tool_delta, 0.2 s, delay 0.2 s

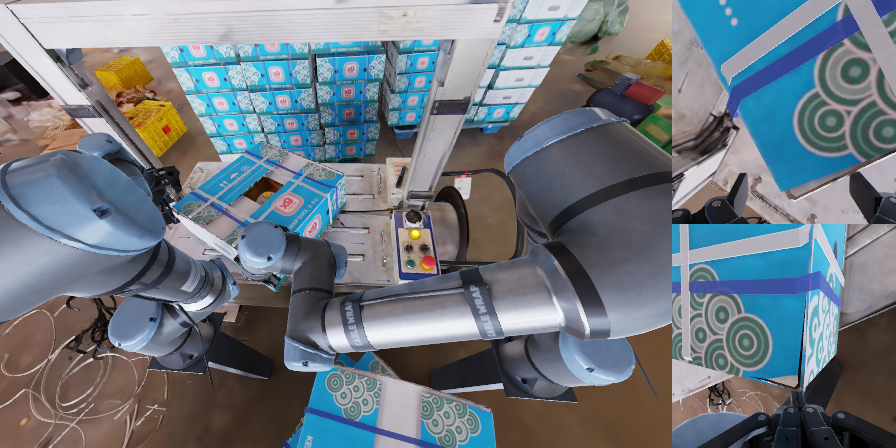R -244 606 283, -36 90 24, 79 43 -44, 0. L -578 611 521, -8 98 18, 46 20 -86, 87. Camera 757, -3 80 60, 100 4 0

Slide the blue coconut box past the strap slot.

R506506517500500500499 L505504517500500500501
